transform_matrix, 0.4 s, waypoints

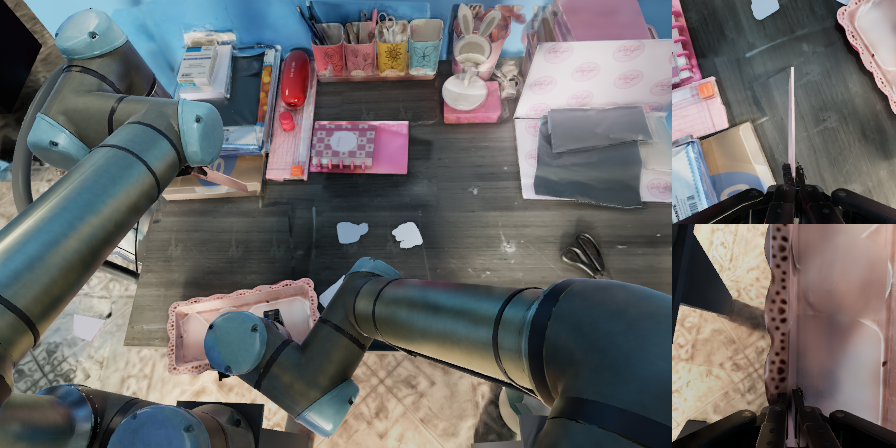R 179 189 22, 18 3 -98, 96 20 18, 6. L 465 339 191, 1 -10 -100, -94 34 -4, 2. Camera 17 -2 863, 44 11 -89, 5 -99 -10
right matrix: -0.201 0.963 0.180 0.179 0.980 0.198 0.033 0.189 -0.004 0.183 -0.983 0.022; gripper: 0.006
left matrix: -0.341 -0.940 0.008 0.465 -0.936 0.339 -0.096 0.339 0.087 -0.040 -0.995 0.191; gripper: 0.002

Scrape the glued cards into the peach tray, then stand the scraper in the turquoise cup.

right matrix: -0.210 0.963 0.170 0.169 0.978 0.207 0.033 0.184 -0.003 0.174 -0.985 0.021; gripper: 0.000
left gripper: 0.000
